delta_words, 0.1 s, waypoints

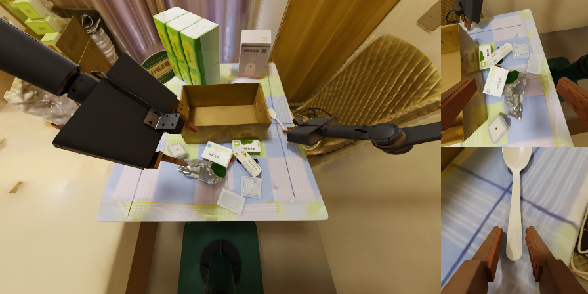R 304 476 299, -31 79 53, 86 0 50, 20. L -68 229 109, 62 78 -10, -18 1 -98, 72. Base. Head 0 66. Camera 494, 0 91 41, 100 0 0

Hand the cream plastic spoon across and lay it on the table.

R right 0 tipaway 0 open 32 L right 0 ccw 1 close 1 B500500500 E500499
